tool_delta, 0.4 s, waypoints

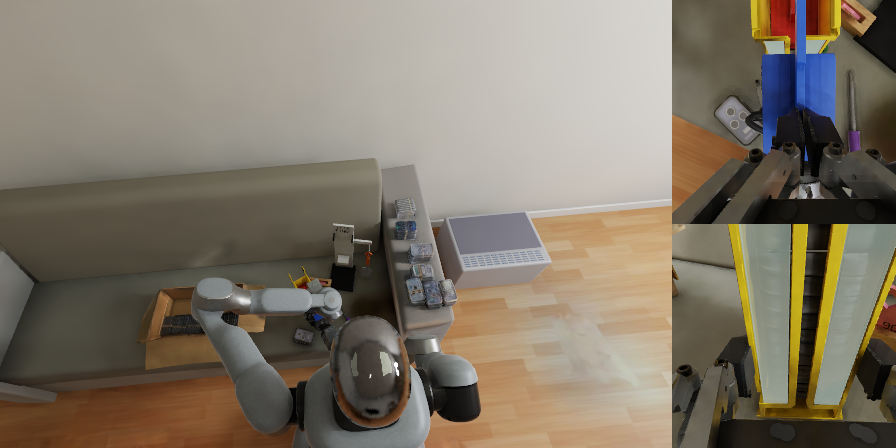R -158 1475 571, -50 23 84, 86 0 51, 61. L -109 1336 492, -17 94 30, 86 0 51, 6. Camera 1534, -2 83 56, 100 3 0

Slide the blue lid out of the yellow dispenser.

R500501500500500500523 L498490489500500501494
